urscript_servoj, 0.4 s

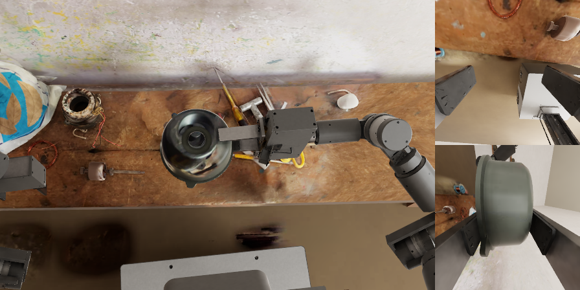R joints 134 -76 53 88 112 -54 31, 373 -43 362, -1 100 6, 3 -6 100, 51. L joints -120 -77 111 -114 -31 137 -38, 367 423 158, -3 1 -100, 4 -100 -1, 86. Camera 76 0 1195, 33 -3 -94, -10 -100 0
servoj([2.3427, -1.3246, 0.9318, 1.5435, 1.9634, -0.9398, 0.5477]) # right
rq_move(105) # right
servoj([-2.0894, -1.3447, 1.9392, -1.9936, -0.5461, 2.3845, -0.6612]) # left
rq_move(0) # left

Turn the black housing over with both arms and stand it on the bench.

servoj([2.4990, -1.3500, 0.7773, 1.6028, 1.9439, -0.8792, 0.7024]) # right
rq_move(226) # right
servoj([-2.0901, -1.3487, 1.9424, -1.9937, -0.5430, 2.3825, -0.6655]) # left
